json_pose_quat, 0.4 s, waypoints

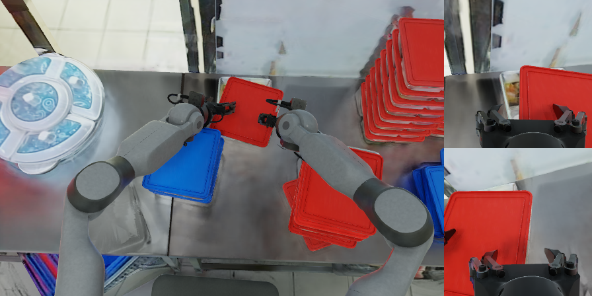R 736 -161 115, 51 14 -85, -7 -98 -20, 82. L 808 11 109, 69 -32 -65, -25 -95 20, 85. Camera 117 -35 1261, 41 3 -91, 7 -100 0
{"right": {"position": [0.736, -0.161, 0.115], "rotation": [0.088, -0.959, 0.063, -0.262], "gripper": 0.082}, "left": {"position": [0.808, 0.011, 0.109], "rotation": [0.144, 0.906, -0.077, 0.391], "gripper": 0.085}}

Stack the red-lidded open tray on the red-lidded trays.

{"right": {"position": [0.806, -0.156, 0.108], "rotation": [0.137, -0.889, 0.268, -0.346], "gripper": 0.089}, "left": {"position": [0.771, 0.003, 0.105], "rotation": [0.286, 0.911, -0.093, 0.282], "gripper": 0.089}}
